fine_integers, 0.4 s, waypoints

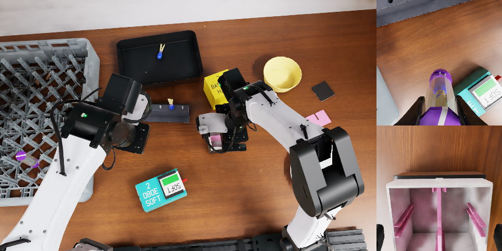R 316 -107 53, -1 21 -98, 100 5 0, 92. L 277 131 207, 25 -8 -97, -34 -94 -1, 26. Camera 21 11 915, 36 -2 -93, -8 -100 -1
31594,-10686,5288,-20610,-21570,-2141,9224,27682,13127,20742,30282,-5397,4047,2592

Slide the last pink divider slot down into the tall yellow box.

32760,-13423,9634,-21523,-20580,-3080,9316,27684,13093,20765,30284,-5429,4099,0
